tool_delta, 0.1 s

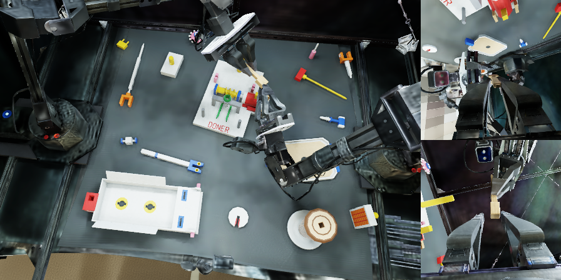R 137 614 381, -28 -26 92, 16 -96 -22, 27. L 105 590 424, 52 73 -44, 69 -5 72, 7. Camera 802, 1 93 38, 100 -1 0

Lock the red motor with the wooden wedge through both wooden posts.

R500505509500500501501 L500500500500500500493
